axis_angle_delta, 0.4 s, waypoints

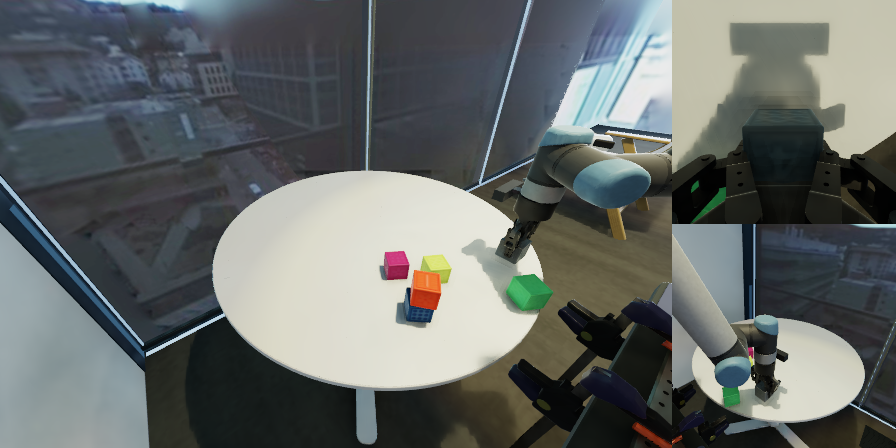R 435 -172 55, 0 0 -100, 0 -100 0, 43. Camera 275 490 505, 69 -45 -57, -57 -82 -4

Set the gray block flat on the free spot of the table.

position: -0.4 0.1 -2.5; rotation: 0.28 0.54 0.79 0.1; gripper: 0.3
